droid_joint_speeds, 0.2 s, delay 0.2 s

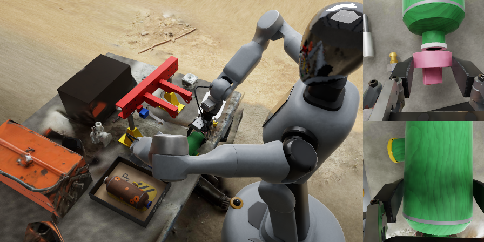R joints -153 -49 88 107 63 -29 -6, 414 -18 38, 18 44 -88, 98 -18 11, 76. L joints 135 54 -60 -88 -57 -9 37, 449 150 43, -8 -47 -88, -98 19 -1, 46. Camera 40 778 1189, 32 -58 -75, -87 -49 1

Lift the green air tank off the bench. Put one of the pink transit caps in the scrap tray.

[0.17, -0.09, -0.22, 0.00, 0.14, 0.13, 0.07, 0.64, 0.00, -0.05, 0.03, 0.05, 0.03, -0.06, 0.04, 0.99]
